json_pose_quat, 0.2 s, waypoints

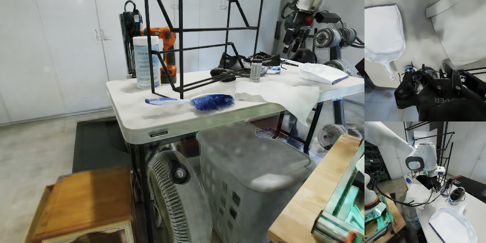R 379 453 142, 3 25 -97, -99 16 0, 66. Camera -636 51 253, 59 68 -43, 75 -66 -1
{"arm": {"position": [0.379, 0.453, 0.142], "rotation": [0.094, -0.643, 0.755, 0.083], "gripper": 0.066}}

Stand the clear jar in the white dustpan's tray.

{"arm": {"position": [0.341, 0.479, 0.152], "rotation": [0.126, -0.632, 0.757, 0.107], "gripper": 0.070}}
